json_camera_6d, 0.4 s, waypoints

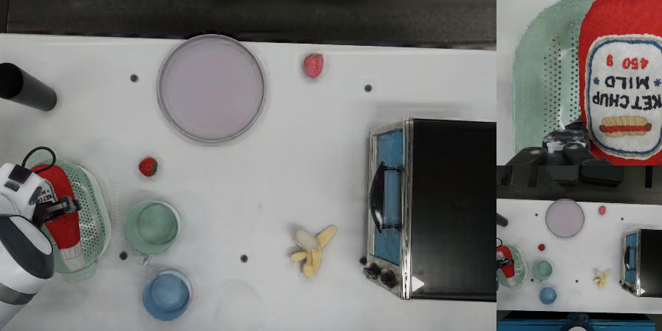R -396 98 879, -2 4 100, 94 -33 3, 60. Camera 1054, 1 -4 -100
{"arm": {"position": [-0.396, 0.098, 0.879], "rotation": [-0.330, -0.943, 0.036, 0.944, -0.329, 0.030], "gripper": 0.060}}

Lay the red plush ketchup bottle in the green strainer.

{"arm": {"position": [-0.419, 0.105, 0.879], "rotation": [-0.327, -0.944, 0.039, 0.945, -0.326, 0.029], "gripper": 0.020}}
